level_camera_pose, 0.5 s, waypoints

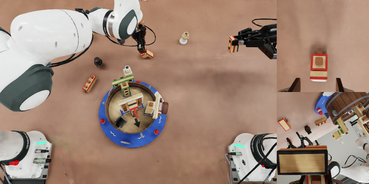R 402 577 427, -97 23 -6, -6 -49 -87, 31. L 26 759 521, 24 97 1, -1 -1 100, 55. Camera 849, 0 95 32, 100 0 0
R600644357403523494494451413031 L507690380524597501499499600055

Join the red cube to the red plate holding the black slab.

R600644357403523494494451413000 L508691380524597499500501600056
